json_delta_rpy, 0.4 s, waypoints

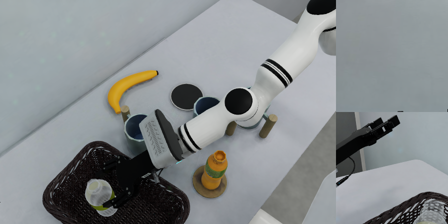R 392 167 129, 43 75 -50, 87 -50 1, 61. L 438 381 243, 92 7 38, 1 -99 15, 62. Camera 174 225 709, 35 -41 -84, -77 -64 0

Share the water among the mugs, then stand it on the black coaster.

{"right": {"position": {"x": 2.9, "y": 10.2, "z": -9.3}, "rotation": {"roll": 0.2, "pitch": 0.4, "yaw": 0.0}, "grip": 1.00}}
